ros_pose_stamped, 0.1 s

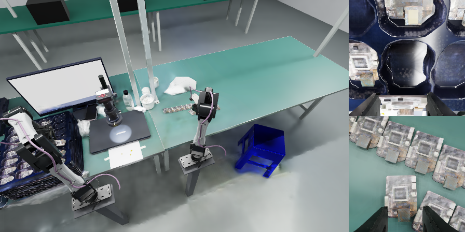R 349 -468 60, 54 15 -83, 30 -96 2, 28. L 294 419 212, 0 -14 -99, 100 3 -1, 36. Camera -377 -16 1021, 58 -23 -78, -37 -93 0
right_pose: {position: {x: 0.3488, y: -0.4678, z: 0.0597}, orientation: {x: -0.946, y: -0.146, z: -0.288, w: 0.033}}
right_gripper: {position: 0.0282}
left_pose: {position: {x: 0.2938, y: 0.4188, z: 0.2115}, orientation: {x: 0.696, y: 0.714, z: -0.053, w: 0.049}}
left_gripper: {position: 0.0356}

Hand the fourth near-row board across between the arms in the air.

right_pose: {position: {x: 0.3484, y: -0.4673, z: 0.0466}, orientation: {x: -0.944, y: -0.150, z: -0.290, w: 0.050}}
right_gripper: {position: 0.0295}
left_pose: {position: {x: 0.2990, y: 0.4295, z: 0.2128}, orientation: {x: 0.698, y: 0.713, z: -0.049, w: 0.042}}
left_gripper: {position: 0.0307}
